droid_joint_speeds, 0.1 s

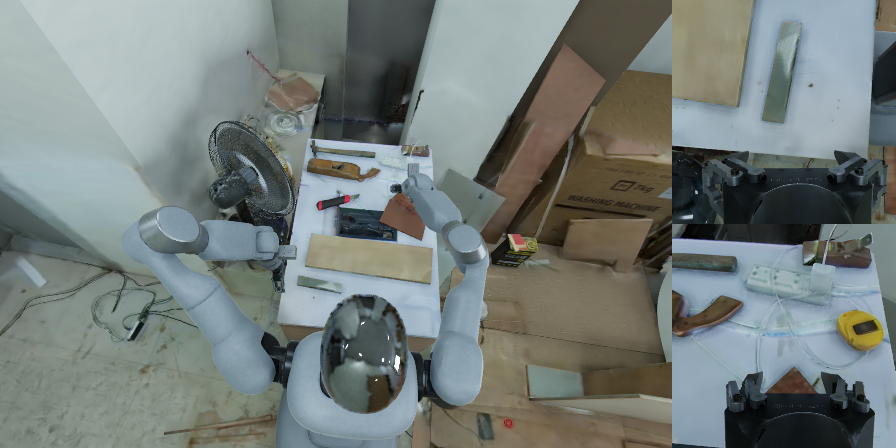R joints 16 77 -88 35 124 -34 15, 803 -183 50, 53 4 -85, 8 -100 0, 70. L joints -71 -53 144 -121 -69 19 23, 334 243 100, 1 -14 -99, -100 -9 0, 101. Camera -104 45 1343, 48 3 -88, 9 -100 2

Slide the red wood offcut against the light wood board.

[-0.15, 0.11, -0.06, -0.23, -0.06, 0.08, -0.17, 0.31, 0.00, 0.00, 0.00, 0.00, 0.00, 0.00, 0.00, 0.00]
